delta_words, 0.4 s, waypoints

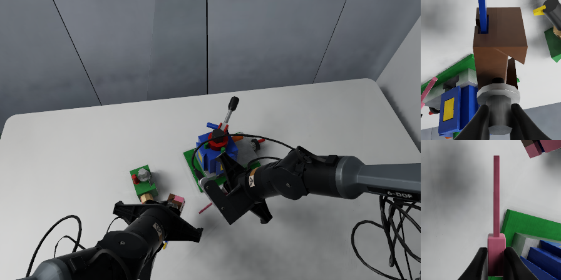R 36 604 261, -43 87 24, -58 -47 67, 11. L -84 573 212, 15 77 62, -95 -6 30, 17. Camera 710, 0 83 55, 100 0 0

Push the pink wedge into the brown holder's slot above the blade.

R left 2 down 1 away 1 tipaway 0 close 11 L right 14 down 8 near 20 tipaway 6 cw 19 tipleft 17 close 17
